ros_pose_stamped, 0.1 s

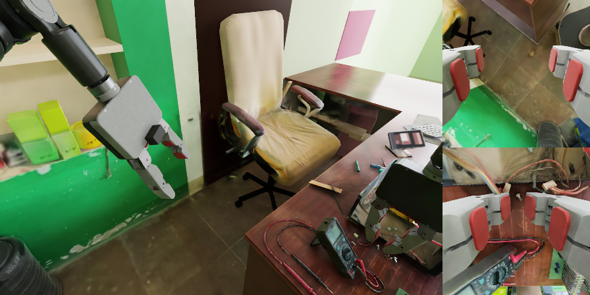R 412 -458 31, 0 1 -100, -83 -56 -1, 29. L 501 125 216, 18 -33 -93, -93 24 -27, 106. Base. Camera 73 2 607, 82 0 -58, 0 -100 0
right_pose: {position: {x: 0.4121, y: -0.4581, z: 0.0313}, orientation: {x: -0.882, y: 0.471, z: 0.001, w: 0.007}}
right_gripper: {position: 0.0291}
left_pose: {position: {x: 0.5010, y: 0.1251, z: 0.2155}, orientation: {x: 0.585, y: -0.788, z: 0.191, w: 0.027}}
left_gripper: {position: 0.1060}
base: {forward: 0.0000, left: 0.0000, turn_left: 0.000}

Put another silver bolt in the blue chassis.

right_pose: {position: {x: 0.4121, y: -0.4580, z: 0.0312}, orientation: {x: -0.882, y: 0.471, z: 0.001, w: 0.006}}
right_gripper: {position: 0.0261}
left_pose: {position: {x: 0.5010, y: 0.1252, z: 0.2156}, orientation: {x: 0.584, y: -0.788, z: 0.192, w: 0.027}}
base: {forward: -0.0002, left: -0.0001, turn_left: 0.000}
